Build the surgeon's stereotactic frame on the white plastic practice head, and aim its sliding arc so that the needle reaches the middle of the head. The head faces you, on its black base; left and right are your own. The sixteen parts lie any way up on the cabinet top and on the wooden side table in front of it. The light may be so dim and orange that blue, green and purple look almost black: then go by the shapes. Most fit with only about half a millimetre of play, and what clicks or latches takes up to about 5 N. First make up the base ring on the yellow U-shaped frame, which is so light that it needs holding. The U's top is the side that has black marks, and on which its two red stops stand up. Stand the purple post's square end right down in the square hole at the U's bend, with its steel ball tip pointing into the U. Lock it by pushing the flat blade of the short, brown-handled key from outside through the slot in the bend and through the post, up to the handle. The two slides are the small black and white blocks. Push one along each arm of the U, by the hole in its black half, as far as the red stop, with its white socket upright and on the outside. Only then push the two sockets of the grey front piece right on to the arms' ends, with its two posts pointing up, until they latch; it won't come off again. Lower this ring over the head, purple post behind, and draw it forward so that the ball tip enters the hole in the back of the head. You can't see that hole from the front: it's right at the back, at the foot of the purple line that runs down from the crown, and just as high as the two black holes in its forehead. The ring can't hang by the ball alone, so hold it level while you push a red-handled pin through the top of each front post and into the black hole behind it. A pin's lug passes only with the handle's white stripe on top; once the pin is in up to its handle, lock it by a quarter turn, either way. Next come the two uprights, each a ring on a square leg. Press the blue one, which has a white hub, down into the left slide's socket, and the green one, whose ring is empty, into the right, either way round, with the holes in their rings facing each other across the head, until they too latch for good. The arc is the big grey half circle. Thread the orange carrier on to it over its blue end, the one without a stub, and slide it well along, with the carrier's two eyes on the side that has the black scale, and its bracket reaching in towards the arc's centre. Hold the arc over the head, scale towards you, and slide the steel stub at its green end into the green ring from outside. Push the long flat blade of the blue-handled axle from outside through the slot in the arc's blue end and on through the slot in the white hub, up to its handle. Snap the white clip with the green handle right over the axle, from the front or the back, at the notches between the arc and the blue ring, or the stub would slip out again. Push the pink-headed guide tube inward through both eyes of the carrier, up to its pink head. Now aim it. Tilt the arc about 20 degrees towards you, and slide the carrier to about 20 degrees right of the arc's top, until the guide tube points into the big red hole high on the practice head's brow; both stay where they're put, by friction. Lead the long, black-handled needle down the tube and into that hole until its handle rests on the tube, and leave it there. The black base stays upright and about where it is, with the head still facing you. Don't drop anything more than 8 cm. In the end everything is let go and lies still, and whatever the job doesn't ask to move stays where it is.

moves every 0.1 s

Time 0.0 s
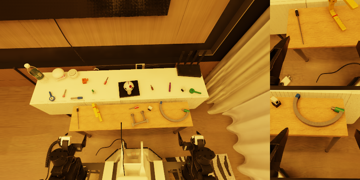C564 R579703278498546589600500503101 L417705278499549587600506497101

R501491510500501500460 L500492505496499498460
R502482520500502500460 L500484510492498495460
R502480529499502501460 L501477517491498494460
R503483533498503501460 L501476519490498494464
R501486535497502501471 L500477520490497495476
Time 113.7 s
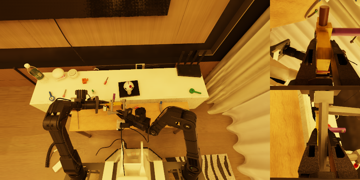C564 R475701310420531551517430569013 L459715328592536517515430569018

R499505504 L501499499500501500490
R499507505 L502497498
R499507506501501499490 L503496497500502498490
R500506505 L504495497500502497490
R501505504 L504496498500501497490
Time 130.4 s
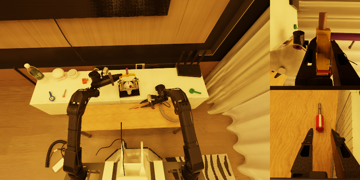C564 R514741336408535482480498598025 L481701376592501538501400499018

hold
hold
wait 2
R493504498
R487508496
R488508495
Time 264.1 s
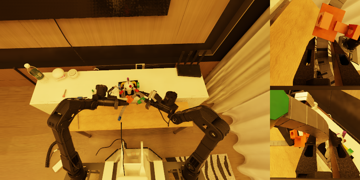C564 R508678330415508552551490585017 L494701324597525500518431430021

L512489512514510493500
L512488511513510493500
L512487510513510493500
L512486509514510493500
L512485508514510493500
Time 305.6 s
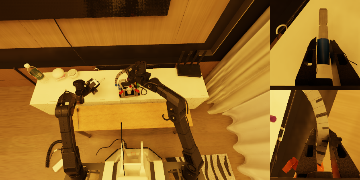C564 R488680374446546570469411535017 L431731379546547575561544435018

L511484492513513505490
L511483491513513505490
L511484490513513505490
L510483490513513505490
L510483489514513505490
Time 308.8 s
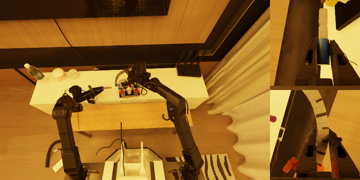C564 R488680374446546571470411534017 L445717360582519554505592461018

R503510502501501502490
R504513501
R503513500
R501511500
R501509501
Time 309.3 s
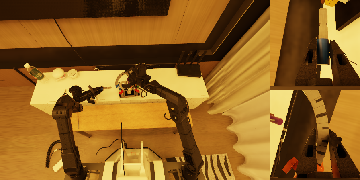C564 R489685374446545571471411534017 L445717360582519554505592461018

R501510501
R501511501
R501508500
R501508500
R501508500
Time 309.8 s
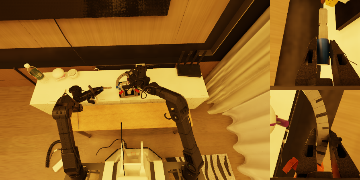C564 R489689374446545571471411534017 L445717360582519554505592461018

R501507501
R501507501
R500508501
R500509500
R500508500
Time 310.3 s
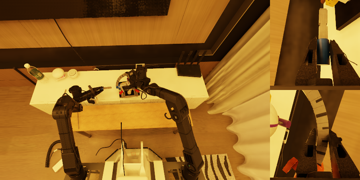C564 R489691374446544572472410534017 L445717360582519554505592461018

R500506500
R500504500
R500504500
R500503500
R500503500
R500503500
R500503500
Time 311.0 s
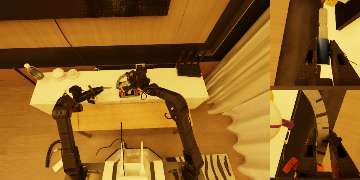C564 R489693374446545571471411534017 L445717360582519554505592461018

hold
hold
hold
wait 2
R500498501500500501490
R500496501
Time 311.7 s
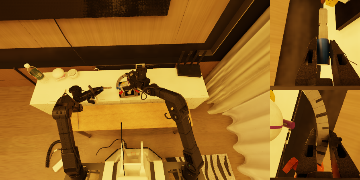C564 R489693374446545571471411534017 L445717360582519554505592461018

R500496501
R500496501
R500498501
hold
hold
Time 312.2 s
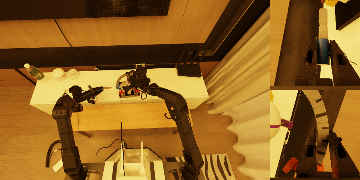C564 R489692374446544571471410534017 L445717360582519554505592461018

hold
hold
R499500499
R497501497
R497501498
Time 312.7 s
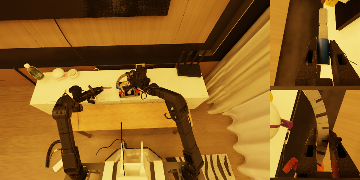C564 R489692374446544571472410534017 L445717360582519554505592461018

R497500499
R496500499
R495499499
R494499498
R494500497
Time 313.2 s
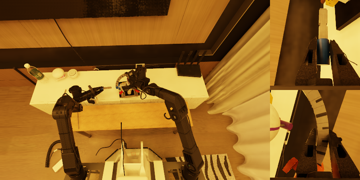C564 R488693375446544571472410534017 L445717360582519554505592461018

R495500498
R496500498
R497499498
R497499498
R497499498
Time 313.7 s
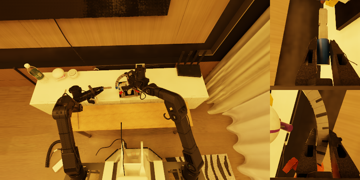C564 R487693374446544571472410534017 L445717360582519554505592461018

R498500499
hold
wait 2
R497500499499500501490
R494500500499499502490
R491501499
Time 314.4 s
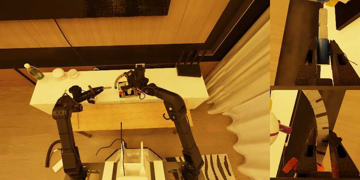C564 R486692374445544571473410535017 L445717360582519554505592461018

R494502500499499501490
R495501499
R495501499
R496501499
R498501499
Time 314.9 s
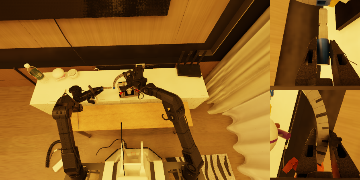C564 R484692374444544570474410535017 L445717360582519554505592461018

R501502500
R502502501500500499490
R502502501
R502502501
R502502501
R502502501
R501502501
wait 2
L501499499499499501490
L503497497
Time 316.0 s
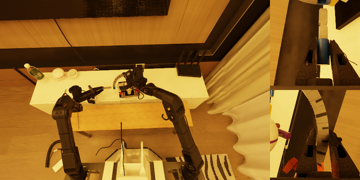C564 R484692374444544570473410535017 L445717360581519555505592461018

L505497497
L505499498
L505500500
L506500501
L504499501
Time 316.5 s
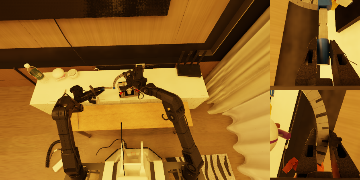C564 R484692374444544570473410535017 L447716359581520555505592460018

hold
hold
hold
L500499501500499501490
L501498501
L502498501
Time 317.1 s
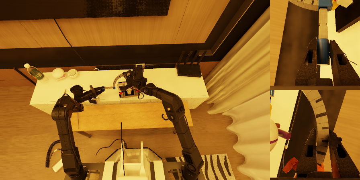C564 R484692374444544570473410535017 L448716360581520556504592460018

L502500501
L502501501
L503501500
L504501500
L505501500
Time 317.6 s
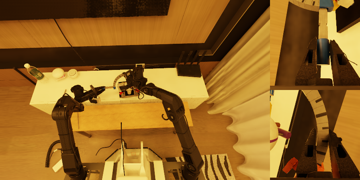C564 R484693374445544570473410535017 L448716360580521556504592460018

L506501500
L506501500
L505500499
L504500499
L503500499
L503500499
L503500499
L503500499
L502500499
L502500499
hold
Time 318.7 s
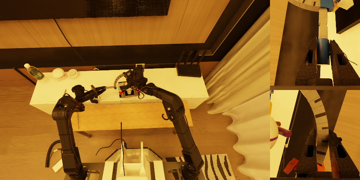C564 R485693375445545571473411535017 L450716360580521556504592460018

hold
L498500499
L495500499
L492500499
L490500500
L489501500
R502500501 L487501501
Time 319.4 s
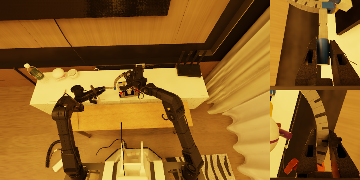C564 R484693374444545570473411535017 L449715359582520554504592461018

R502499501 L490502502
R502500501 L493502502
L495502502
L494502502
L494502502
L494502502
L494502502
L494502502
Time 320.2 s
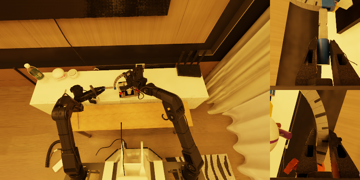C564 R484693374444545570473410535017 L448715359581520554504592461018

L495502501
L496501501
L498501501
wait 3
L500503500
L501505499500499498490
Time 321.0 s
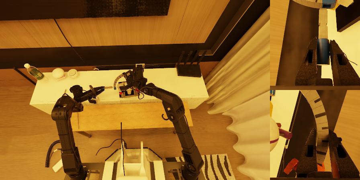C564 R484693374444545570473410535017 L447715360581520556504592461018

L501507499500499497490
L502510498500499497490
L504506499
L506502500
L506499500
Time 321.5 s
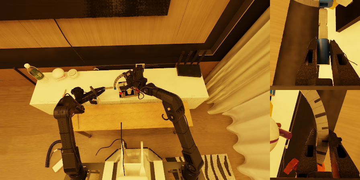C564 R484693374444545570473410535017 L448718360580517557508592461018

L503499500
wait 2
L502500498
L503501497
L503500498
L502499499
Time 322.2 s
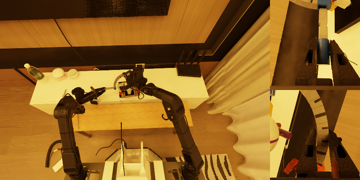C564 R484693374444545570473410535017 L449718359580517557508592461018

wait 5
L501499499
hold
L501498500
L502498501
L503499501
L503500500
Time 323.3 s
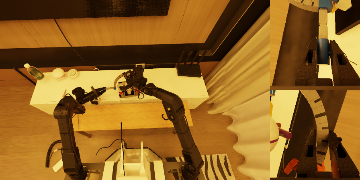C564 R484693374444545570473410535017 L449717359580517557508592461018

L503500500
L504500501
L505500501
L505500501
L503500501
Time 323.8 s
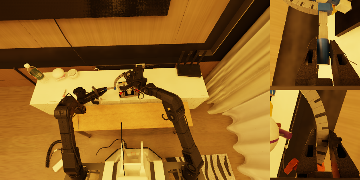C564 R484693374444545570473410535017 L451718359580517557508591461018

hold
hold
hold
R499500499 L504500501501500501490
L507499501
R499499499 L508499501
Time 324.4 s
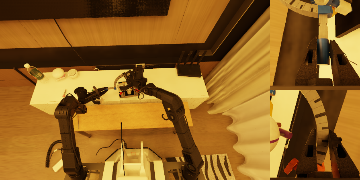C564 R484693374444545570473411535017 L453718360580518557508592461018

L508499501
L508500501
L508500500
L505500500
L505501500
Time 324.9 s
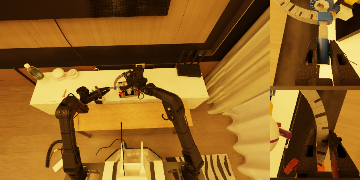C564 R484693374444545570473411535017 L456717360580517558508592461018

L506501501
L505501500
L502500500
hold
R500500500
R501500501 L500501500
L500502500
L500501500
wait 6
L499500501500500500515
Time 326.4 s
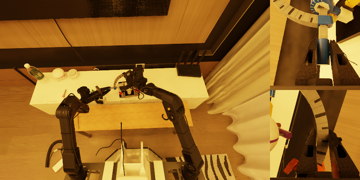C564 R484693374444545570473411535017 L457717360580517557508592462018

L499500501500500500515
L500501500500500500511
L500501500
hold
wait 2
R499497494505500502490 L497500498493500500500
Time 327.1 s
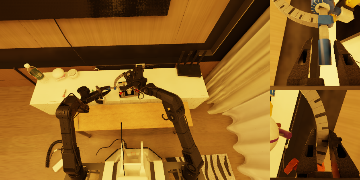C564 R484693374444543571473410534017 L458718360580518557507591460031

R498493488511499504490 L494498498487500499500
R501491484515499504490 L491493498486500499500
R502491482516499504490 L490492499486500499500
R500495487509499502490 L494494500492500500500
R500497488508499502490 L494495500493499500500
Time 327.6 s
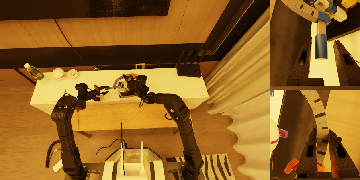C564 R485690369442525578478404515017 L455717359581529551508581442031

R500496488511499502490 L494497499491499499500
R500496487511499502490 L493496499491500500500
R499498491506499501490 L496496501495500500500
R499499492505499501490 L498494501
R499499491507499501490 L499496501
